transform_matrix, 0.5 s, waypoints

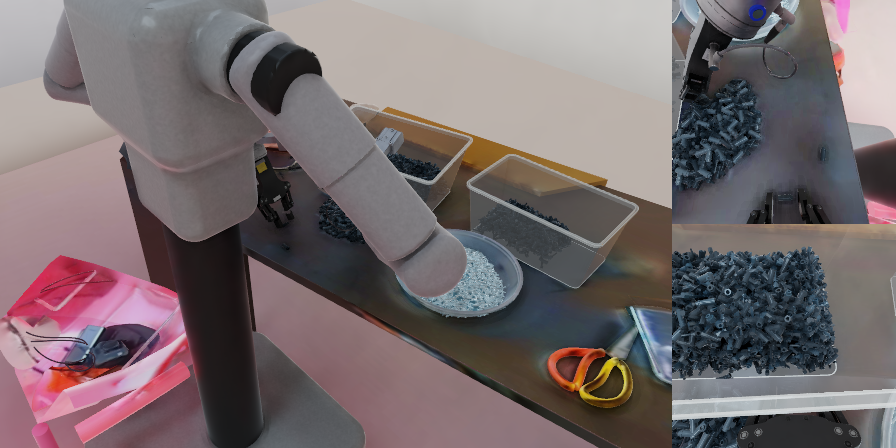R 381 -83 22, 65 13 -75, 20 -98 0, 37. L 211 61 21, 9 -49 -87, -99 -17 0, 30. Camera -387 -752 767, 54 59 -61, 74 -68 0
right matrix: 0.737 0.201 0.645 0.381 0.151 -0.980 0.133 -0.083 0.659 0.000 -0.752 0.022; gripper: 0.037
left matrix: 0.144 -0.986 0.085 0.211 -0.856 -0.167 -0.489 0.061 0.496 -0.002 -0.868 0.021; gripper: 0.030

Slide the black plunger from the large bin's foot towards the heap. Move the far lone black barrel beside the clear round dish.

right matrix: 0.736 0.202 0.646 0.389 0.153 -0.979 0.132 -0.081 0.659 0.001 -0.752 0.012; gripper: 0.036
left matrix: 0.144 -0.986 0.085 0.211 -0.856 -0.167 -0.490 0.060 0.497 -0.002 -0.868 0.011; gripper: 0.029
